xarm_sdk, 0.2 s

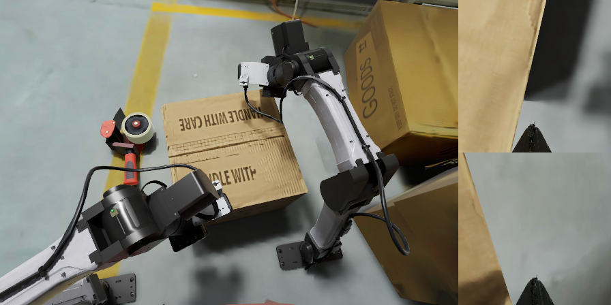R 477 -223 238, 53 9 -84, 84 -14 52, 0. L 118 16 251, 8 -32 -94, -96 -27 1, 0. Camera 32 2 822, 37 -14 -92, -17 -98 8
right.set_servo_cartesian([476.6, -222.5, 238.5, 148.5, -8.7, 85.9])
right.set_gripper_position(0)
left.set_servo_cartesian([117.7, 16.4, 250.7, 179.5, -19.3, -74.3])
left.set_gripper_position(0)

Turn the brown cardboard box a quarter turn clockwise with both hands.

right.set_servo_cartesian([514.5, -214.9, 234.1, 146.5, -5.0, 92.2])
left.set_servo_cartesian([103.5, 21.6, 230.6, 181.8, -14.2, -79.2])
